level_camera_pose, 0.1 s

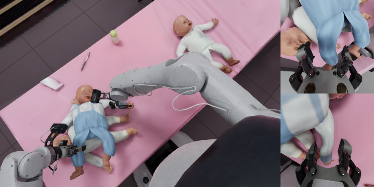R -158 856 167, -31 95 -8, 10 12 99, 72. L -313 767 -70, 28 95 13, 96 -28 -2, 94. Camera 924, 0 97 25, 100 0 0
R461714292469595492510512599072 L422692233528595513596472498094

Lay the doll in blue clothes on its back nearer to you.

R460717292469595492511513599072 L422694233528595513596472498093
